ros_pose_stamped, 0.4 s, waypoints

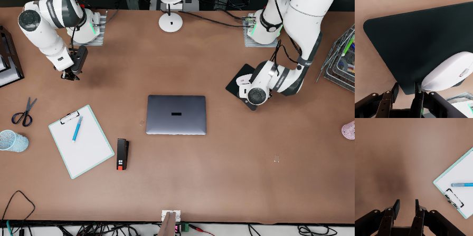R 350 -447 154, -1 0 -100, 98 -19 -1, 37. L 335 477 17, -51 40 -76, -71 -69 11, 37. Camera 858 28 1039, -31 0 -95, -1 100 0
right_pose: {position: {x: 0.3505, y: -0.4466, z: 0.1536}, orientation: {x: -0.772, y: -0.636, z: 0.002, w: 0.002}}
right_gripper: {position: 0.0367}
left_pose: {position: {x: 0.3353, y: 0.4771, z: 0.0171}, orientation: {x: -0.857, y: 0.385, z: 0.334, w: 0.083}}
left_gripper: {position: 0.0372}

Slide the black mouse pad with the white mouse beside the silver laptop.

right_pose: {position: {x: 0.3503, y: -0.4467, z: 0.1537}, orientation: {x: -0.772, y: -0.636, z: 0.002, w: 0.002}}
right_gripper: {position: 0.0375}
left_pose: {position: {x: 0.3016, y: 0.4530, z: 0.0183}, orientation: {x: -0.873, y: 0.352, z: 0.332, w: 0.065}}
left_gripper: {position: 0.0374}
